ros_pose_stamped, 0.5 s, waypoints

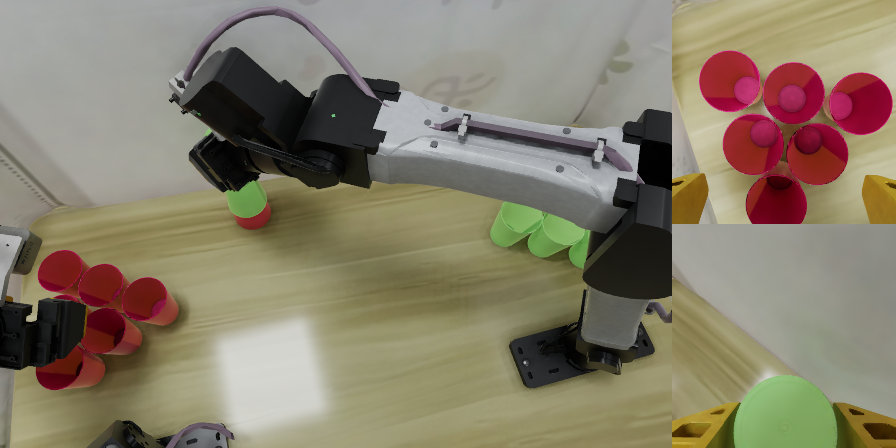R 336 114 215, 59 42 -69, 57 -82 -1, 44. L 194 358 183, 40 -17 -90, -39 -92 0, 77. Camera -5 61 713, 37 -10 -92, -25 -97 0
right_pose: {position: {x: 0.3357, y: 0.1142, z: 0.2150}, orientation: {x: -0.878, y: -0.275, z: -0.372, w: 0.121}}
right_gripper: {position: 0.0442}
left_pose: {position: {x: 0.1943, y: 0.3580, z: 0.1831}, orientation: {x: 0.956, y: -0.192, z: 0.217, w: 0.044}}
left_gripper: {position: 0.0772}

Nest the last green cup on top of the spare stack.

right_pose: {position: {x: 0.3347, y: 0.1117, z: 0.1947}, orientation: {x: -0.880, y: -0.277, z: -0.367, w: 0.118}}
right_gripper: {position: 0.0341}
left_pose: {position: {x: 0.1944, y: 0.3581, z: 0.1830}, orientation: {x: 0.956, y: -0.192, z: 0.217, w: 0.043}}
left_gripper: {position: 0.0782}
